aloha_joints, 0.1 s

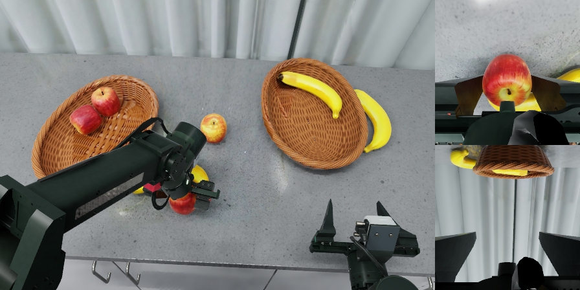R joints 0 3 0 0 3 0, 245 -256 165, 100 -4 -5, 4 100 -2, 84. L joints -30 108 71 -45 -1 -15, 319 66 31, 14 -9 -99, 26 97 -5, 66. Camera 3 -11 737, 55 1 -84, 1 -100 0
[-0.526, 1.881, 1.242, -0.785, -0.011, -0.266, 0.79, -0.003, 0.045, 0.005, -0.005, 0.059, -0.007, 1.00]

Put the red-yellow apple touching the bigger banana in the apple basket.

[-0.524, 1.850, 1.287, -0.861, -0.004, -0.265, 0.31, -0.003, 0.045, 0.005, -0.005, 0.059, -0.007, 1.00]
